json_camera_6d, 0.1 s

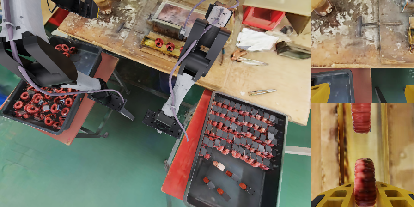R 168 -293 677, -41 7 91, 40 -88 25, 18. L -282 -385 512, 25 -28 93, 91 39 -13, 80. Camera 654, -1 -26 -96
{"right": {"position": [0.168, -0.293, 0.677], "rotation": [-0.819, -0.464, -0.337, 0.396, -0.883, 0.251], "gripper": 0.018}, "left": {"position": [-0.282, -0.385, 0.512], "rotation": [0.326, -0.878, -0.350, 0.911, 0.390, -0.131], "gripper": 0.080}}

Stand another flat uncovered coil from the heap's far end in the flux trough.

{"right": {"position": [0.160, -0.291, 0.679], "rotation": [-0.820, -0.463, -0.337, 0.390, -0.882, 0.264], "gripper": 0.000}, "left": {"position": [-0.282, -0.385, 0.512], "rotation": [0.326, -0.878, -0.350, 0.911, 0.390, -0.131], "gripper": 0.080}}
